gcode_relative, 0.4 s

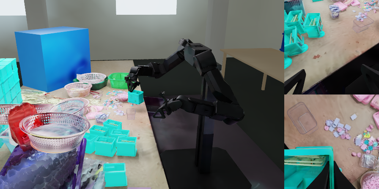R 453 -134 141, 29 36 -89, 78 -63 -1, 6. L 315 304 155, 73 -38 -57, -46 -89 0, 99. Camera 567 1784 823, -10 -93 -34, -99 11 0

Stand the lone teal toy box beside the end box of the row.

T1 G91 G1 X16.5 Y50.8 Z3.0 A-0.3 B-0.3 C0.6 S0.0
T2 G91 G1 X0.0 Y0.0 Z0.0 A0.0 B0.0 C0.0 S99.1
